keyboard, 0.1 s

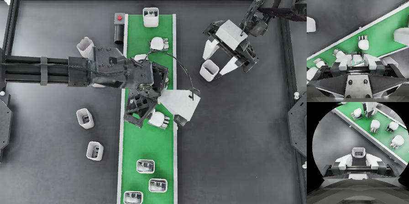R 142 770 313, -52 71 -47, -68 -2 73, 42. L -24 755 210, 1 100 1, -44 1 -90, 34. Camera 817, -2 96 28, 100 2 0

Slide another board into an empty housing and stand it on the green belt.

R> a2 r12 s2 e1 j1 x42 L> r14 q1 l3 x34
